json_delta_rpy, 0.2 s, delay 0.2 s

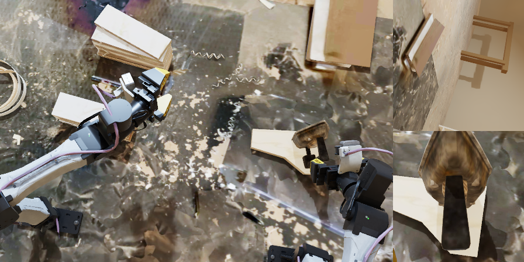R 280 -405 227, 67 17 -72, 26 -97 1, 85. L 383 72 319, 83 -52 -21, 28 5 96, 94. Camera 37 -63 1235, 25 4 -97, 16 -99 0

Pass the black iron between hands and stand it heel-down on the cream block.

{"right": {"position": {"x": -0.1, "y": 0.3, "z": -0.3}, "rotation": {"roll": -0.1, "pitch": 0.1, "yaw": 0.0}}}
